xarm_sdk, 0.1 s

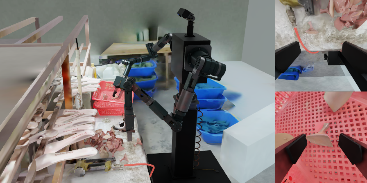R 465 -320 81, 42 35 -84, 57 -82 -6, 63. L 421 416 134, -1 1 -100, -1 -100 -1, 80. Camera 516 1775 882, -10 -93 -34, -99 10 0
right.set_servo_cartesian([464.8, -319.6, 80.5, -176.0, -33.0, 32.5])
right.set_gripper_position(671)
left.set_servo_cartesian([421.1, 416.1, 134.4, -179.7, 0.6, -0.7])
left.set_gripper_position(850)

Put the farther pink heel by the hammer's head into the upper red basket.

right.set_servo_cartesian([464.6, -319.4, 81.2, -175.9, -33.0, 32.5])
right.set_gripper_position(683)
left.set_servo_cartesian([421.4, 416.1, 134.5, -179.7, 0.6, -0.7])
